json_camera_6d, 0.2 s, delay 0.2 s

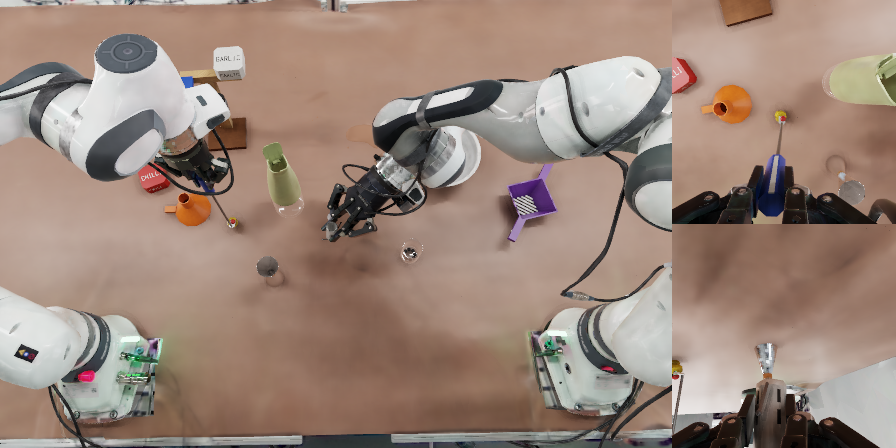R -10 18 979, -68 66 34, 56 75 -34, 26. L -252 -80 854, -2 34 94, 99 15 -4, 18. Camera 1055, -1 -33 -94
{"right": {"position": [-0.010, 0.018, 0.979], "rotation": [0.478, 0.041, 0.877, 0.561, 0.754, -0.341], "gripper": 0.026}, "left": {"position": [-0.252, -0.080, 0.854], "rotation": [0.156, -0.929, 0.337, 0.988, 0.152, -0.038], "gripper": 0.018}}

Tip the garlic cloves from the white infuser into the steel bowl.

{"right": {"position": [-0.041, 0.054, 1.024], "rotation": [0.471, -0.056, 0.880, 0.595, 0.757, -0.270], "gripper": 0.000}, "left": {"position": [-0.261, -0.063, 0.846], "rotation": [0.147, -0.933, 0.328, 0.989, 0.143, -0.034], "gripper": 0.000}}
